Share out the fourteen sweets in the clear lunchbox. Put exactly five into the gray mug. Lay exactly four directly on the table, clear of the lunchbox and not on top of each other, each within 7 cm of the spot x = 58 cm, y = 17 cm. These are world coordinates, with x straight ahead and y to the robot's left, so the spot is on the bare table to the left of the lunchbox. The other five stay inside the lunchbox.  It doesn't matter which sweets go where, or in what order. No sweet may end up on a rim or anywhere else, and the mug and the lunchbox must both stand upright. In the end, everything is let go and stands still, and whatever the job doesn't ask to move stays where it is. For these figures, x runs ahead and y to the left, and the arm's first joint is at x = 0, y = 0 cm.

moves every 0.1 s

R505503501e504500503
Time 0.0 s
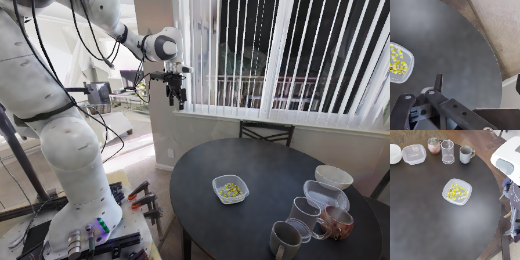C524 R478557445500600500437500578088e413463348

R520513502501497501500e514500511
R543529504502495501500e529501522
R570548502503492502500e548505534
R593569497502489502500e567510544
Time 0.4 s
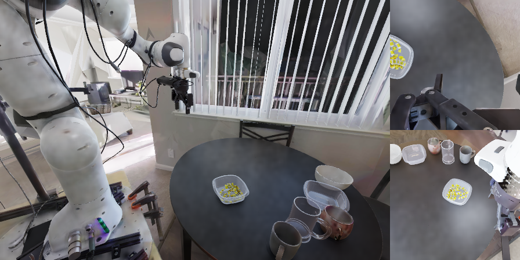C524 R489565445499600502433498575088e420464353

R609588488502487502500e583519551
R582569492500490501500e565517540
R583578484500489500500e570525539
R585585475500487499500e573533534
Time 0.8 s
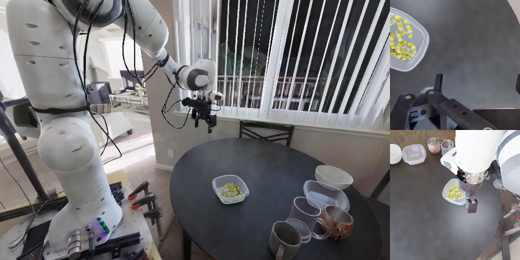C524 R515589439497600503427496568088e440469364

R591597459500485497500e578542530
R569574466499489498500e560534521
R563577460498489498500e558538518
R555571461498489497500e552539514
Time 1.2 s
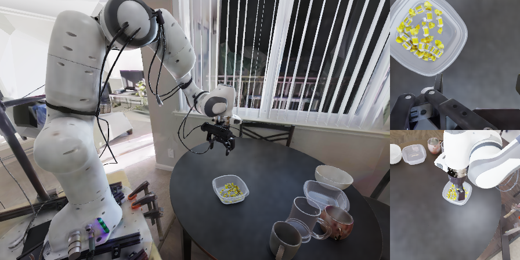C524 R535615426497600502420497560088e458479371

R548565460498489497500e545537510
R537550467498491497500e535530507
R525529482499494498500e521519504
R516511495499496498500
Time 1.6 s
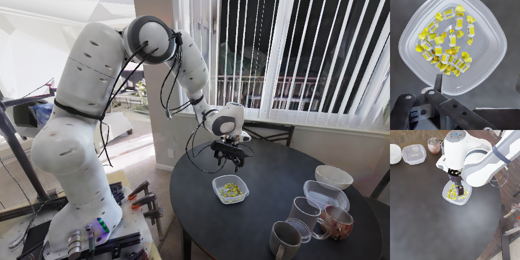C524 R544631415498600499416499554088e468488373

R510499502500497498500
R508495503500497498500
R506496501500497498500
R504497500
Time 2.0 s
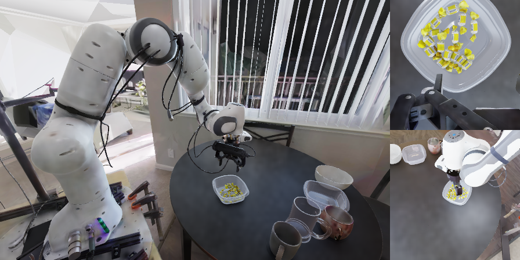C524 R546631416499600500415499553088e469488373

R503498499
R502498499
R501498499
hold
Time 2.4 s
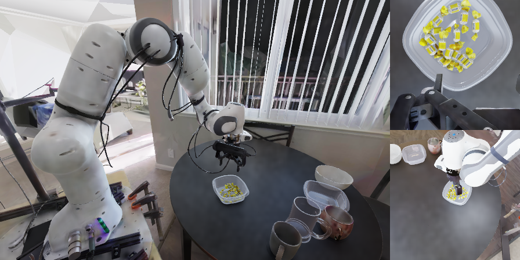C524 R546630416500600500414500552088e469488373

hold
hold
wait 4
R494513496501499502460
R490527492502498504460
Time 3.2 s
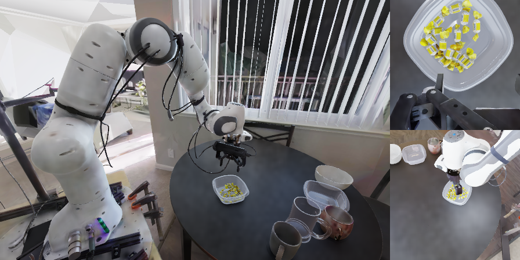C524 R546631416500600499414500551081e469489373

R490529492503499504460
R489538492504499505460
R487544494505499506460
R489538497505499506464
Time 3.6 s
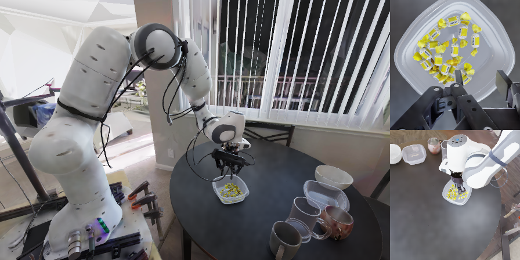C524 R543638412496600500413497549046e472491373

R490539498506499507473
R492539499506499507484
R493539500507498508493
R494540501507498508500
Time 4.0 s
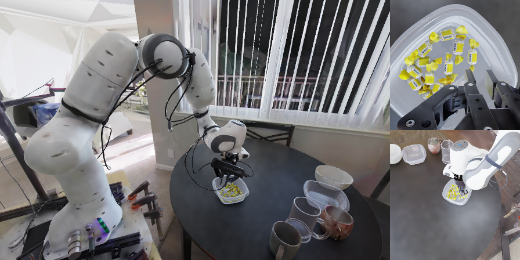C524 R538649408489599503411489545020e477496371

R497534504506499506500
R500526507505501504500
R502517509504501502500
R502511511504502502500
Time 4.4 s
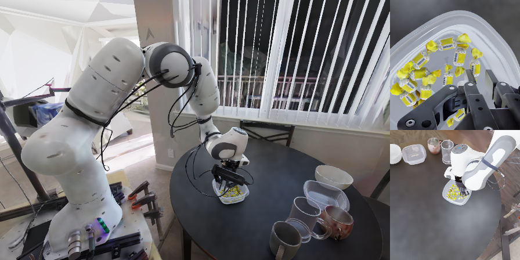C524 R537655407486599504411485543019e481501370

R502507510504502502500
R502506509503502501500
R502506508503502501500
R502506507503502502500
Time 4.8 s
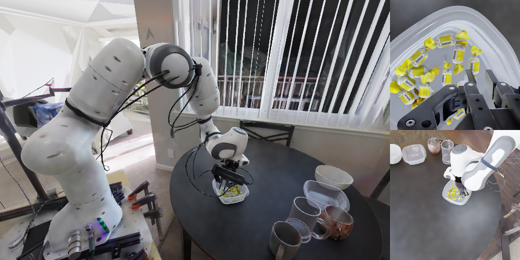C524 R538655408486599505411485544019e481501370

R501510506503502501500
R500513503
R499515501
R499515500
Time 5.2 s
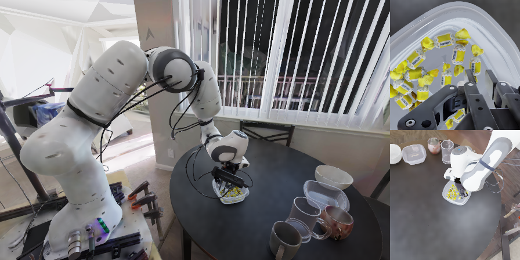C524 R537659409485599507412483545019e483504369

R499512501
R499509501
R500506501
R500504501
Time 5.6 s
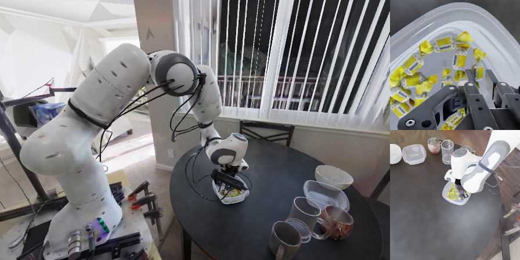C524 R537662409485599507412483545019e484506370

R500502501
hold
hold
hold
R500500501500500500480
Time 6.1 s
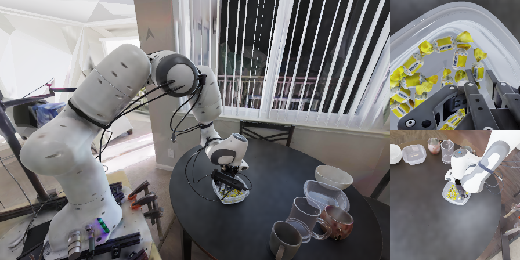C524 R537662409485599508412483545018e485506370

R500501501500500500480
R500500500500500500483
R500500500500500500486
R495496497500500500486
R490492494500500500486
R492478492
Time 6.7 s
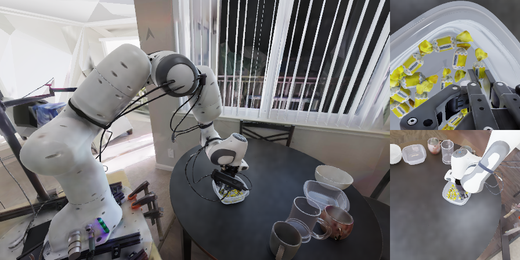C524 R537662409485599508412483545014e484505370

R493464490
R495444491497499496490
R495428491495499492490
R492419491492499489490
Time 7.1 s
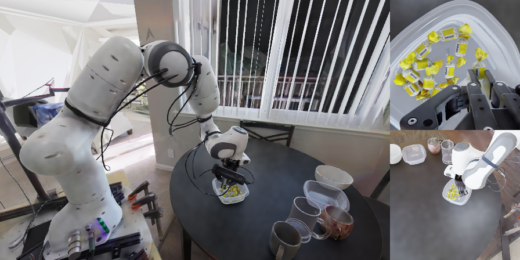C524 R540651409490599508411488544014e479498368

R488415490489500487490
R485436490491501491490
R483459490494502495490
R487481489496502498490
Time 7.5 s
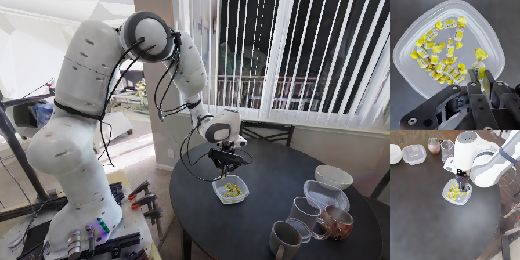C524 R539634410500600503410498544014e468486370

R493496487496502499490
R498501489496502500490
R501502493496502499490
R503504497497501499490
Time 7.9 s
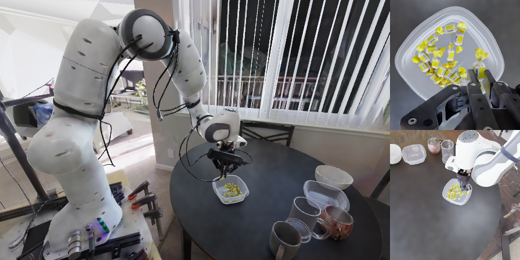C524 R538634408500600502410499544014e467485369

R503503498497501499490
R503502498497501499490
R503501498497501499490
R503500498497501499490
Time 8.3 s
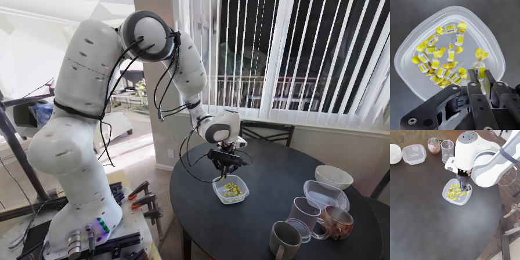C524 R539635409499600502410499544014e468486370

R502499497497501499490
R502499497497502499490
R501499498
hold
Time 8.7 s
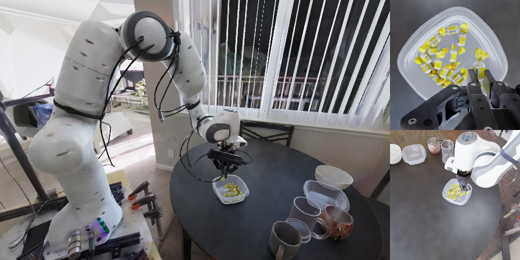C524 R539634408501600500411500545014e468486370

hold
hold
hold
hold
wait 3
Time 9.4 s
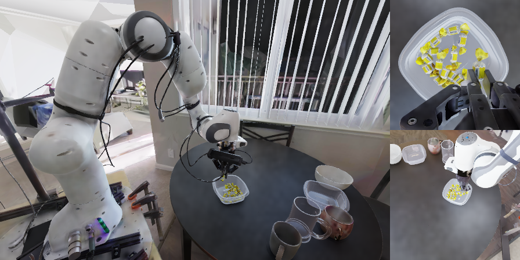C524 R539634408501600499411501545014e467486371

hold
hold
R507499493501501500490e503501496
R528497475502507499490e511504487
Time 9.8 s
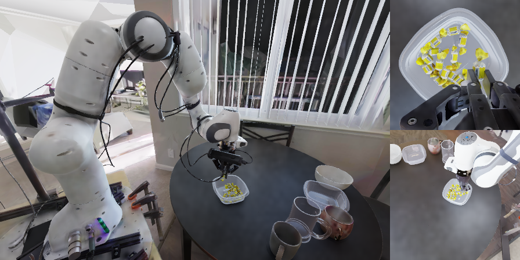C524 R539634408501600499411501546014e467486371

R556494446503514498490e521509473
R582492411505522498490e530514458
R596491381506527497490e535519445
R571496409505520498490e527517458
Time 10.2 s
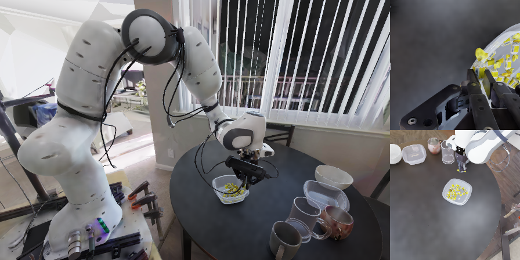C524 R559631386504600501422502562014e473488361

R565497403506519497490e525519455
R556497405507519497490e521520456
R551496406507519496490e518519455
R538497423506514497490e514516462
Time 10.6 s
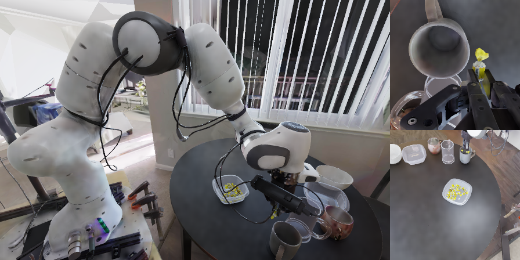C524 R579628348508600503440503580014e480492346

R523500457505508498490e509512476
R512502491504502499490
R507503511504499499490
R504502516504499499490
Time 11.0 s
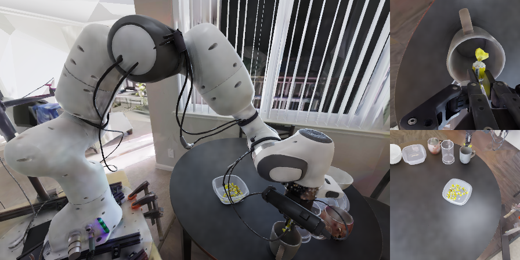C524 R583628339510599504444502583014e481494341

R503502511503499499490
R502501506
R502501503
R501501501
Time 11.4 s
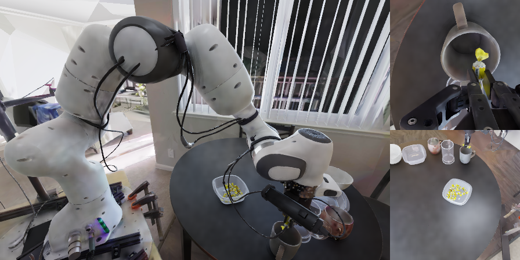C524 R583628341510599506443501582014e482495341

R501501501
hold
hold
hold
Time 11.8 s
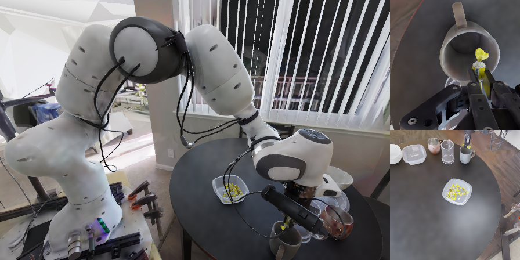C524 R583628341510599506443500582014e482495341

R503514498
R504527496
R505539495
R505546494
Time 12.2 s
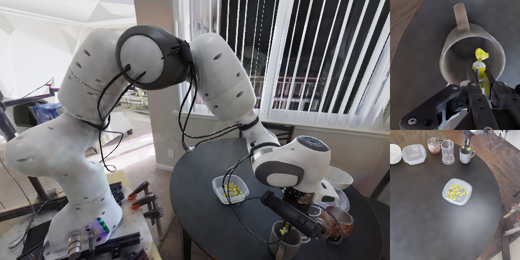C524 R583635341510599506443501582014e484498341

R505542495
R504535497
R504523499
R503515500
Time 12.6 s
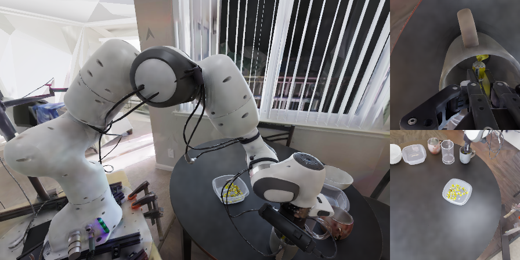C524 R583646340510599506443501582014e489505340

R503506500
R502501500
R502499500
R501499499
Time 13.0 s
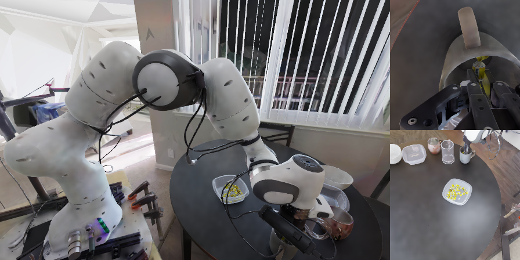C524 R584647340510599506443501582014e489507340

R501499499501500500514
R500500499501500500512
R500500499500500500512
R500500500500500500512
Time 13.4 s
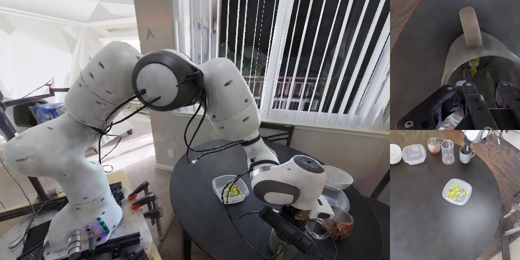C524 R584647340510599507443500582024e489507339

R494497501
R487494501
R486480501
R486465500
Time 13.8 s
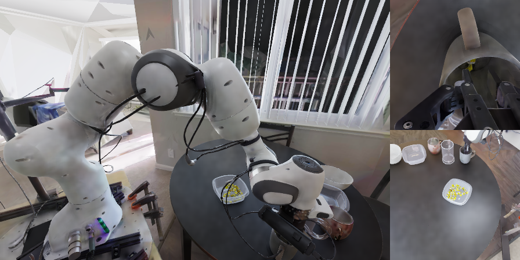C524 R584646340510599507443501582026e488505340

R487443500
R487427500
R484440501
R481459500500501503500
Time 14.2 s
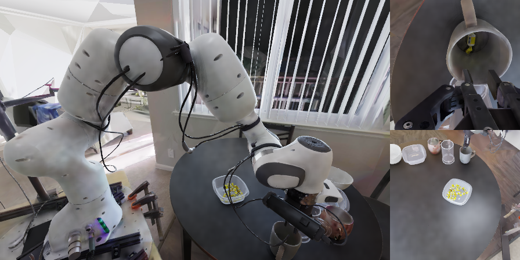C524 R586630340513599507442502582026e484497340

R482482500500501503500
R486498499500501504500
R490505499500501504500
R494505499500501503500
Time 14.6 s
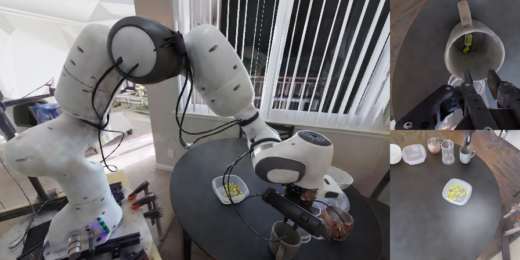C524 R584628340512599507442501582026e482495340

R498506499
R499504499
R500502499
hold
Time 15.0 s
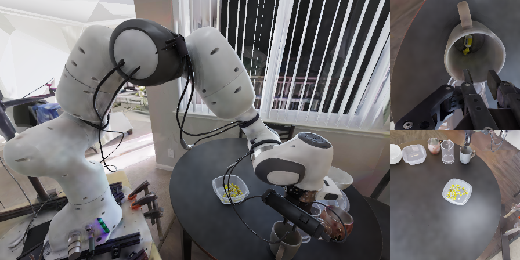C524 R584629340512599507442501582026e482496340

hold
R498500499
R497500499
R497500499
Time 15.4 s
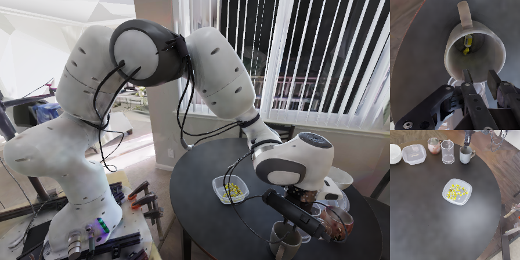C524 R584629340511599507442501582026e482496340

R498500499
hold
hold
R494503517500499502500e500499508
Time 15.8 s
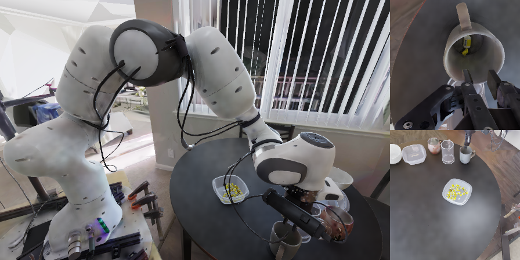C524 R584629340510599507443500582026e482496341

R476511560500493504500e498496524
R449521615501486507500e493492546
R453518603501487506500e493492542
R426521624500484508500e486488553
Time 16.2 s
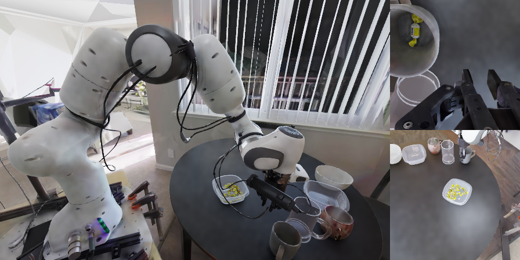C524 R573636368501600509433494574026e482496351

R406520623499482508500e478484555
R423512585499486506500e479484540
R418508575499487505500e475482537
R435501547499490502500e476482525
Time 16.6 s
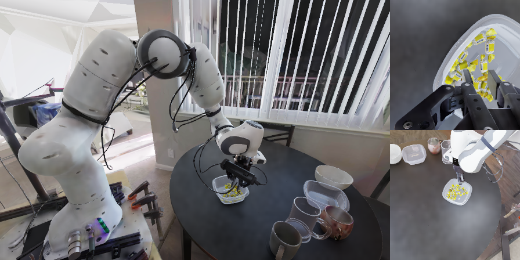C524 R549643399490599507423488562026e479495365

R457496523500494500500e481483512
R476492506500497498500
R490490496
R496490493
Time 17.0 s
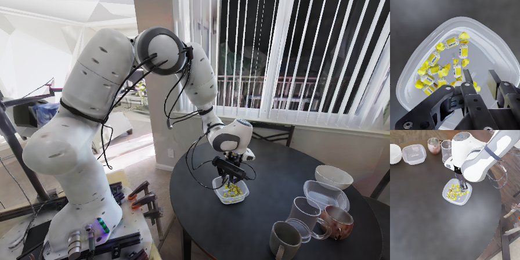C524 R541644404488599506421487559026e476493368

R497491494
R496492495
R495494497
R496495498
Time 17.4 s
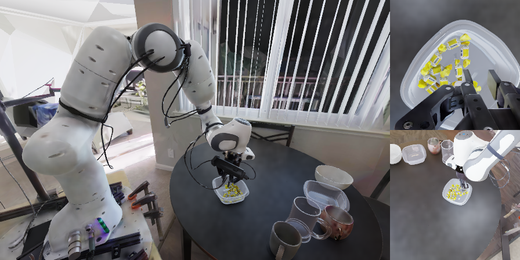C524 R541642403490599506421488560026e475492368

R497497499
hold
hold
R501502501
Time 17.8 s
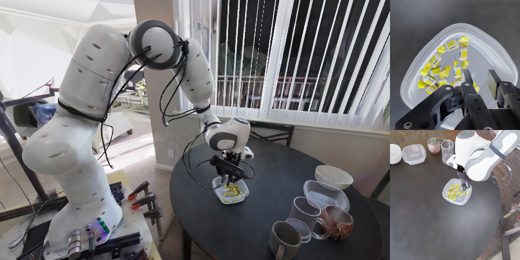C524 R540641403491599507420489559026e474490367

R502502502
R502502502
R502502502
R502502502
R502502502
R502502502
R503517501
R504532500
R504538500500499500500
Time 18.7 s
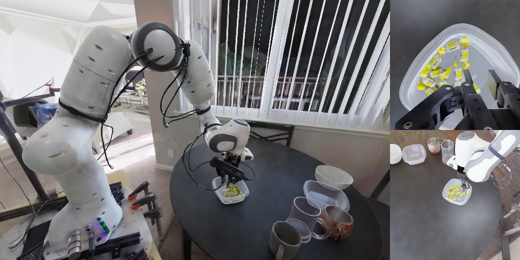C524 R540643403491599507420489559026e474491368

R503542499500498501500
R502541498
R503532499
R503523500
